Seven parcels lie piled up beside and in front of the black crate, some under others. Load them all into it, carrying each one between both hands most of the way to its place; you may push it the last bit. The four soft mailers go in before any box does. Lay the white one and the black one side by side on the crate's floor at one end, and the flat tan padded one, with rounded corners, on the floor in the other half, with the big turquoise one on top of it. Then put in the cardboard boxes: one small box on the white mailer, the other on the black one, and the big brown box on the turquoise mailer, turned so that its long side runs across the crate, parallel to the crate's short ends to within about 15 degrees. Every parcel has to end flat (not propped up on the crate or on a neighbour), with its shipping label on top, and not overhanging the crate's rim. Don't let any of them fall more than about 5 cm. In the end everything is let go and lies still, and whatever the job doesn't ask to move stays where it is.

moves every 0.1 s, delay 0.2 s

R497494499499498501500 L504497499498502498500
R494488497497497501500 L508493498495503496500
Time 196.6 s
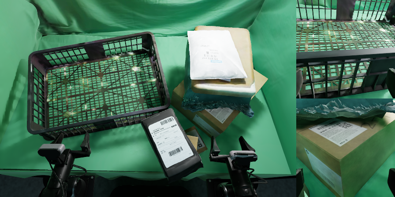C566 R567688288497531595600508500100 L423689292506530595599486498100

R491478494496494502500 L513487496491506493500
R488471492494492502500 L518482495489508490500
R485465489492490504500 L524479496486510488500
R485462487490489504500 L528477496483511487500
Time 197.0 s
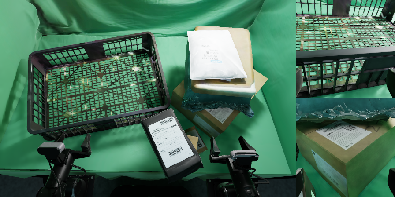C566 R565683287492533594599509505100 L425687291511536593598482495100

R482460484488487505500 L533475499481512486500
R480460483487485505500 L537474502479513485500
R475463482485483505500 L541475507479514486500
R472466482484482506500 L543476510479514486500
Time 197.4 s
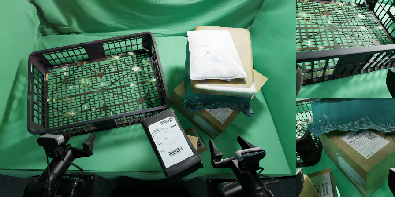C566 R558670283476542588597517519100 L434680290527551582594467489100

R468469481483481505500 L545477514478513486500
R465472480483480505500 L547478517478512486500
R463475476483480504500 L551479519478512486500
R461477474483480504500 L555480521478512486500
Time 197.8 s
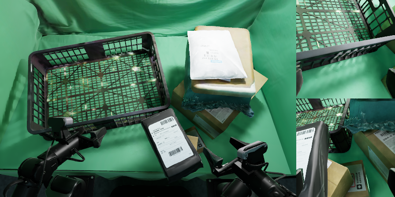C566 R547658276453553571588529537100 L447672294546564562586452485100

R460480469484481504500 L559480522478512486500
R458483464483480504500 L562481523478512486500
R463491462485481503500 L562482522479511486500
R466497459486481503500 L561484520479511487500
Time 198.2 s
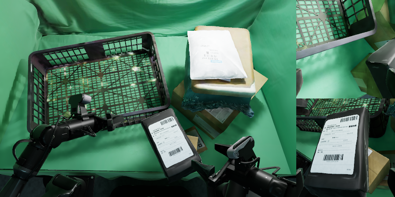C566 R534651267436561547576542550100 L464666301562569538577437489100

R473508462489484503500 L558486517481510487500
R478513466491487503500 L555487515483509488500
R484521473493491503500 L550489512485508489500
R489525479496493502500 L545490510486507490500
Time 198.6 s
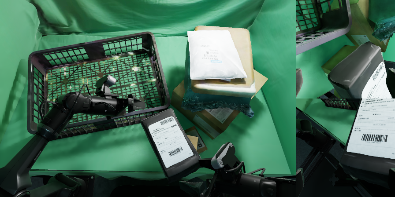C566 R523651254426564521562553558100 L484663309573567514568427497100

R493524485497495503500 L539491508488506491500
R496520488498496504500 L534492506490506492500
R498516491498497504500 L527493503492505493500
R499512493499497504500 L523493501493505494500
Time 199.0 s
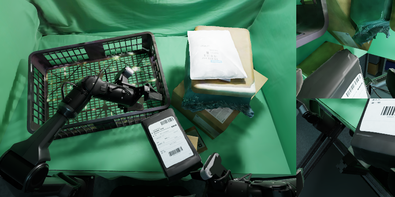C566 R520660247424564509555557560100 L498662314579561501561421504100

R499506496500498504500 L515494499495503496500
R499501499501499503500 L509494498497502497500
R499498501 L505495497
R499498501 L504495497
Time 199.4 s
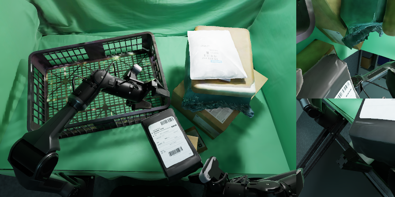C566 R520665244422562506552560561100 L503661315582558495558419508100

R500499502 L504495497
R501500502 L504495497
R501500502 L504495498
R501500502 L504497498
